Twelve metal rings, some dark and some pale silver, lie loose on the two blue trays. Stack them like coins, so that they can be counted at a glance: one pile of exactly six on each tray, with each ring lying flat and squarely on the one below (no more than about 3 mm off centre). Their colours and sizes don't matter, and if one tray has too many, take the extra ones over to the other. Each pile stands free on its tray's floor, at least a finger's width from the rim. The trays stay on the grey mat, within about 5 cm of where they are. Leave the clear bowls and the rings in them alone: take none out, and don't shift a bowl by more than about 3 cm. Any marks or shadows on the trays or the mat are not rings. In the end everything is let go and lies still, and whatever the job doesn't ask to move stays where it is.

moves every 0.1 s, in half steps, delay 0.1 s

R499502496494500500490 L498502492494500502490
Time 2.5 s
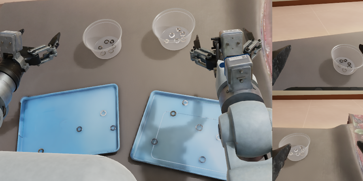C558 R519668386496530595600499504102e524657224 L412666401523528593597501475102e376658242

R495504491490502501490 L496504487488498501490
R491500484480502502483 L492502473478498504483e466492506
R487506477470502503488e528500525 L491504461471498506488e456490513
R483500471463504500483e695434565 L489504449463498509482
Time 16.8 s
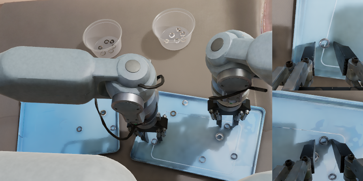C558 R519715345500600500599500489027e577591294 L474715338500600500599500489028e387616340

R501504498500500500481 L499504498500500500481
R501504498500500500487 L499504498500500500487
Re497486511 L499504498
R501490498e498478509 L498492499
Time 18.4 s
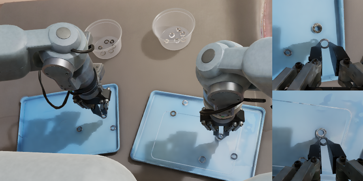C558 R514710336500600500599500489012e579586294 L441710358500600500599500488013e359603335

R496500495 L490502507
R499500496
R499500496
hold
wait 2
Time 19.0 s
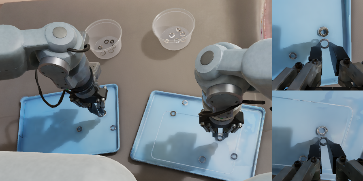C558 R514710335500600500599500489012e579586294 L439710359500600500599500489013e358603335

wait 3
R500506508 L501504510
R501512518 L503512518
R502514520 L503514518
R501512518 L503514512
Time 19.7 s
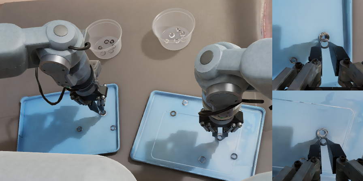C558 R514712337500600500599500489012e578587295 L439712362500600501599500489013e359603335

R501510510 L501512504
R500508506 L502510499
R499504502 L501506498
L501504498
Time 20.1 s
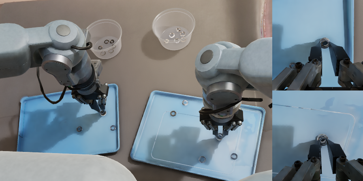C558 R514713338500600500599500489012e577588296 L439713363500600501599500489013e359604336

L501502498
L501502496
L503502495
L503502495
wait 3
R500500500500500500517 L500500500500500500516
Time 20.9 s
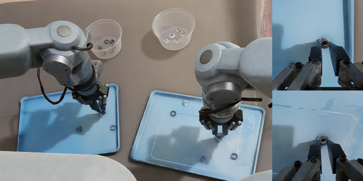C558 R514713338500600500599500489012e577588296 L440714362500600501599500489013e360604336

R500500500500500500517 L500500500500500500516
R500500500500500500512 L500500500500500500512
hold
hold
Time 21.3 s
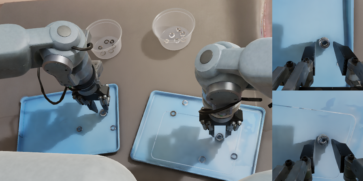C558 R514713338500600500599500489027e577587296 L440714362500600501599500489028e360604336

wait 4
R500488500 L500488500
R500476500 L500476500
R503476497 L520472503
R505486490 L538476502
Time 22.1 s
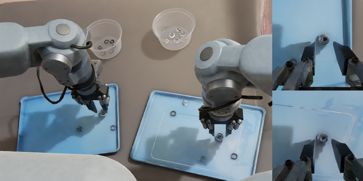C558 R514711338500600500599500489027e578586294 L440711362499600500599501489028e362604337

R512492478 L578482496
R516494468 L603484495
R518496462 L623488494
R518498460 L627494495e611536516
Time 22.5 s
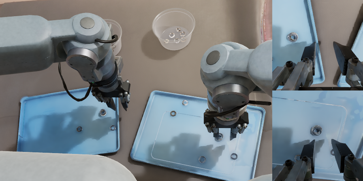C558 R517710333500600500599500489027e581585290 L460708359500600500599500488028e376607340

R518500460 L623504494e610542506
R514500463 L614510492
R510504470 L581514500
R506506477 L555516503
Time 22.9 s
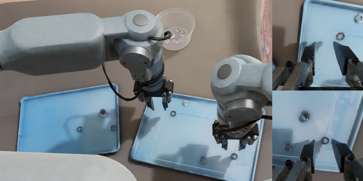C558 R521710326500600500599500489027e583584284 L483709357500600500599500488028e394612342

R502504487 L522512504
R500500492 L505506503
L497502505
L499502504
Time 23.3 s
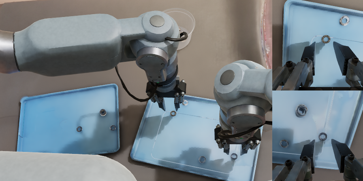C558 R521710325500600500599500489027e584584283 L486710357500600500599500489028e400613342

hold
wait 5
R501512502 L503512497
R502526501 L506524492
R502528499 L505526490
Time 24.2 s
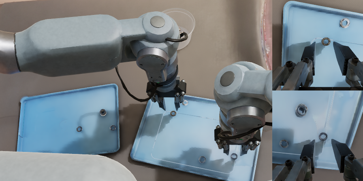C558 R521712325500600501599500489027e584585283 L487713357500600501599500489028e400614341

R501522498 L503520495
R500514500 L502512499
R500512500 L500508500
R501508502 L500504500
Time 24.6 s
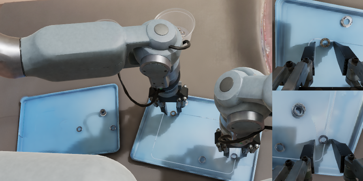C558 R521715325500600500599500489027e583586285 L487715357500600501599500489029e401615341

R500504500 L500504500e500512494
R500504500500500500481 L500504500500500500480e500512494
R500504500500500500481 L499504498498500501480
R502504499500500500487 L499504496498500501486
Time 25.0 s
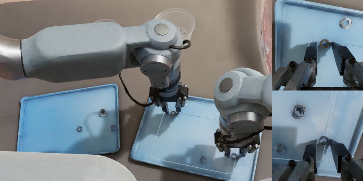C558 R521715325500600500599500489012e583586285 L487715357500600501599500488012e401616340

L497504497
R500490500 L497490497
R502478499 L497478497
R497470505500498500506 L482470503500500500506
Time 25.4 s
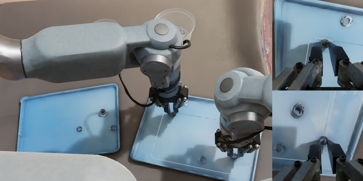C558 R521714324500600500599500489012e583586284 L486714356499600500599501489012e399616340

R491468511 L465466508
R485480519 L426472509
R482492524 L400476508
R480496531 L379482508
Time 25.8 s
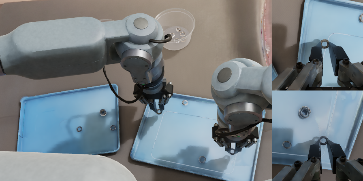C558 R519710327500600500599500490012e583585286 L472710358499600500599501490012e386613340

R481496535 L374482505
R481494535 L378488504
R484494530 L387492503
R488496524 L418500503
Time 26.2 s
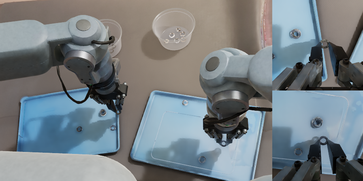C558 R515709332500600500599500490012e580585291 L446709358499600500599501489012e365609336

R493498519 L443506504
R497500511 L477504500
R500498506 L494500500
L504496501
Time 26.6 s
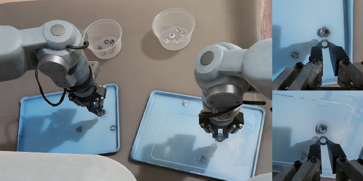C558 R514709334500600500599500490012e579586293 L439710359499600500599501489012e357607333

L502496501
L502496501
L502496501
L503498503
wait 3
R500506508 L501506510
R501514516 L503512518
R500516515 L501514518
R501516510 L499514513
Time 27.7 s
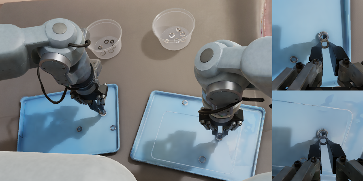C558 R514711337500600500599500489012e578586294 L440711362500600500599500488012e358607334

R499512504 L497512505
R498510501 L498510501e504490507
R498506499 L499508498e502488508
R498504499
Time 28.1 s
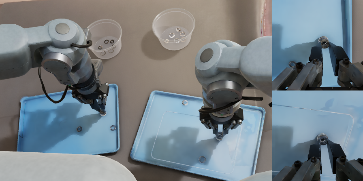C558 R514712338500600500599500489012e577587295 L440713362500600500599500488012e359607334

R498504499
R498504499
R497502497
R497502497
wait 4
R499500498500500500517 L500500500500500500517
R499500498500500500517 L500500500500500500517
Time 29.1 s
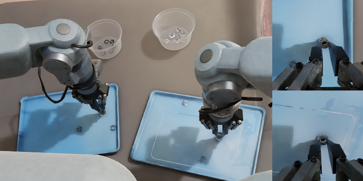C558 R514713338500600500599500489016e577587295 L440713362499600500599501489016e359606335

R500500500500500500512 L500500500500500500513
hold
hold
hold
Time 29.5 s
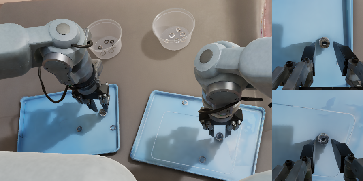C558 R514713338500600500599500489027e577587295 L440713362499600500599501489028e359606335

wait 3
R500488500 L500488500
R500476500 L500476500
R488476487 L483476490
R473482472 L465484479
R454492449 L441494461
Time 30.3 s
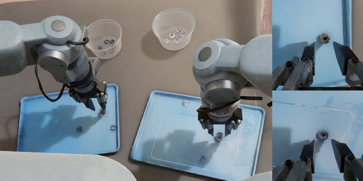C558 R512709335500600501599500489027e578587295 L436709361500600500599500489028e355604333

R445500433 L427500448
R448508436 L436508450
R460510449 L454514457
R480506474 L479508477
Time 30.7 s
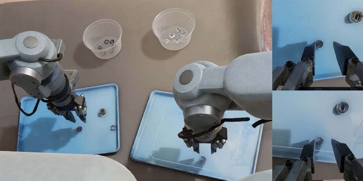C558 R503710325500600501599500489027e577589296 L424710353500600501599501489028e345602327

R492502488e501512496 L490504488
Re502510493
hold
hold
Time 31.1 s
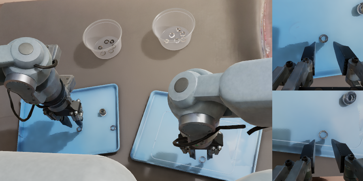C558 R502710323500600500599500489027e576591296 L423710351499600500599501489028e343602325

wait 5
R501512502 L500512500
R503526503 L501524502
R503528503 L500526500
R502522499 L499522498
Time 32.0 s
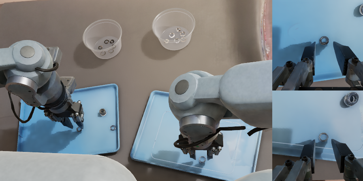C558 R502713324500600501599500489027e576592296 L423714352500600500599500489028e344603325

R500514500 L499516498
R500512500 L500510500
R501508502 L500506500
R500504500 L500504500
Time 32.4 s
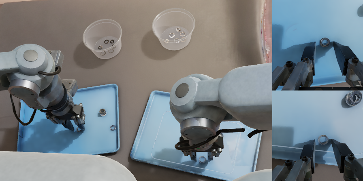C558 R502715324500600500599500490027e575593297 L423715351500600500599500489028e344604325

R500504500500502500481 L500504500500500500481
R500504500500502500481 L500504500500500500480
R500504500498500501487 L500504500500500500486
hold
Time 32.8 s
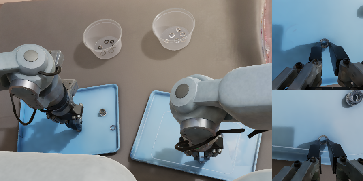C558 R502715324500600500599500489013e575593297 L423716352500600500599500489012e344604325

R501490502 L499490498e500486506
R501478502 L499478498e497480505
R524466524502500499506 L532466518
R544462546 L564462536
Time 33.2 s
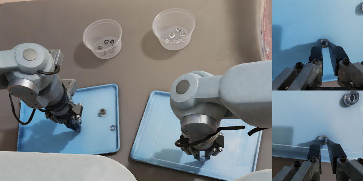C558 R504712324500600499600500490013e577591295 L425713351499600499599501489012e347602328

R557472561 L584470547
R559484562e516488477 L578482548
R538494539e508498485 L544492531
R513498517 L513494515
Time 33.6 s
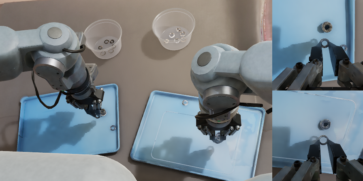C558 R514708335500600500599500489013e579587292 L440709358500600500599500488012e356603334

L495498506
L499498502
L499498502
L499498502
L499498502
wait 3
R500508508 L500504508
R500514515 L501510516
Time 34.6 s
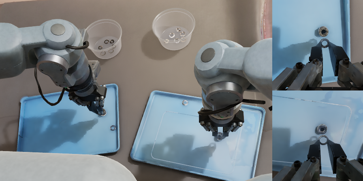C558 R514709335500600500599500489013e579588292 L439709359499600500599501489012e358603335

R504514515 L505514517
R504514513 L503516512
R502510508 L503514503
R502508501 L502512499
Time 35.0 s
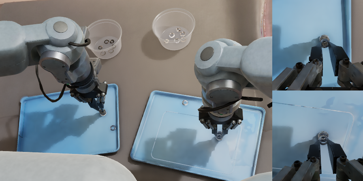C558 R514711338500600500599500489013e578589293 L439711363500600501599501489012e359604335

R502504501 L503506497
L501504496
L503504495
Re496488509 L503504495
Re496488509 L503502497
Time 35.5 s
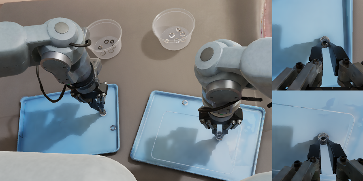C558 R514712337499600500599501489013e578589294 L439712362500600501599501489012e359604335

L501502498
hold
hold
hold
hold
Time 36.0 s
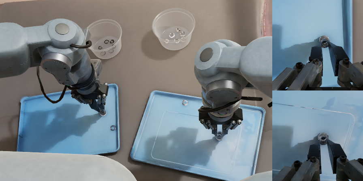C558 R514712338500600500599500489013e578588295 L439712362500600500599500489012e359604335

hold
hold
hold
R499500498500500500516 L500500500500500500517
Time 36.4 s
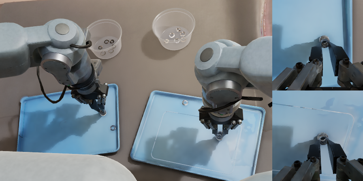C558 R514712338500600500599500489013e578587295 L439712362500600500599500489012e359604335

R499500498500500500516 L500500500500500500517
R499500498500500500512 L500500500500500500513
hold
R500488500 L500486500
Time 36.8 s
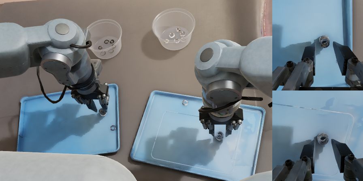C558 R514712338500600500599500489028e578587295 L439712362500600500599500489028e359604335

R500476500 L500476500
R495476510 L504478501500510500500
R488484516500502500500 L506486498502522499500
R476490532 L509494489502542499500
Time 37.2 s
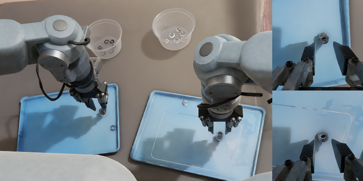C558 R513708339500600500599500489028e577586296 L440709362499600501598501481028e359602336

R470492548500504500500 L513496480500560500500
R464494562502506499500 L514498475500572500500e526434534
R463498567502506499500 L518498474500580500500e575348564
R459504568502506499500 L504498478501586504500
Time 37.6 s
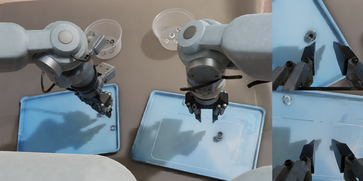C558 R505707349499600500599501486028e571587304 L446709355503600499576497435028e365591341

R459508568501508498500 L490498486504586507500
R463510559499506498500 L489500484504574505500
R467510553500506500500e465540525 L499500482501566504500e567440510
R480514539e477544509 L502504485501548502500e560454506
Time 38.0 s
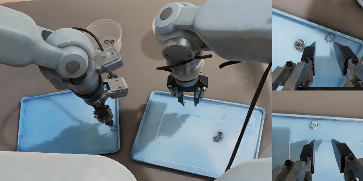C558 R497708361500600500598500482028e562591313 L446710352501600500528500404028e382569348

R484516523 L502506493502532501500
R493510510 L497504497501514502500
R499504504 Le515490500
Le510492499
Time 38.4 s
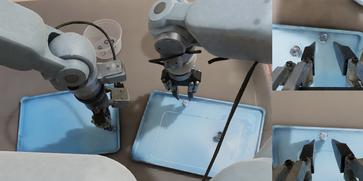C558 R495710364500600500598500481028e560595314 L447711350500600500515500401028e388565349

L502498506
L501498504
L501498504
hold
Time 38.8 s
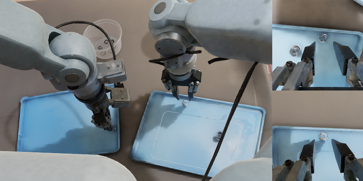C558 R495710364500600500598500481028e560596314 L447710350500600500515500401028e389565349

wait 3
R502512499 L502514499
R501524498 L504526499
R501526496 L501528498e536502502
R501522496e498526492 L499522498e538494502
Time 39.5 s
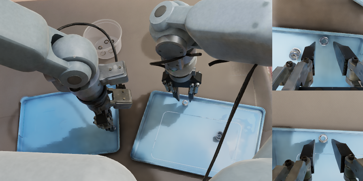C558 R495713364500600500598500481028e559597314 L448714350501600500515500401028e391566349

R500514500e502526491 L495512504
R499510498 L497508503
R502504499 L499506498
R502504499 L499506496e516494499
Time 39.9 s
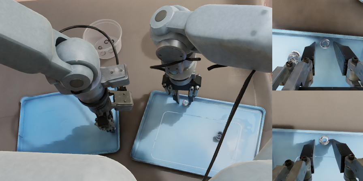C558 R495715364500600500598500481028e559600313 L447715351500600501515501401028e395565349

R502504499500502500481 L499504496500500500480e518492499
R503504497500502500481 L499504496500502500480
R503504497500500500486 L497504497500500500486
R503502497 L498504499
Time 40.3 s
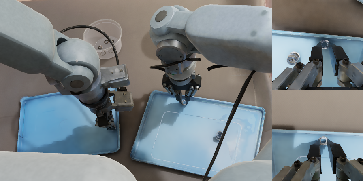C558 R495715364500600500598501481012e559601313 L448716351501600501515501401011e397563349

R503490497e505510490 L498490499
R503478497e509506489 L498478499
R500462492 L499464502500490500500
R502454485501498502506 L499456504500478500500
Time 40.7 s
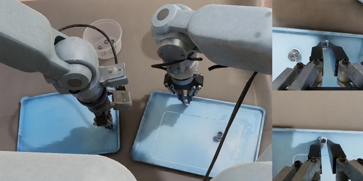C558 R496712362500600499598500481012e562601311 L447712351500600501518501402011e395562349

R517468472 L493470510500458500500
R525484457502496501500 L491488513500442500500e477498498
R535492442500494500500 L486500517500428500500e473510499
R535492432498492501500 L485500521502420499500
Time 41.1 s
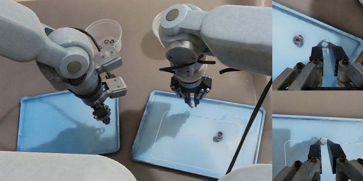C558 R502708355501600500598499482012e569598304 L444708353499600500556501417011e389560348

R536490429501492502500e548494436 L484500523501418498500
R538490429501494502500e547492432 L487498520499418498500
R531492433499494502500 L485496521500424500500e436544494
R525494443501494502500 L489494520502434499500e428556489
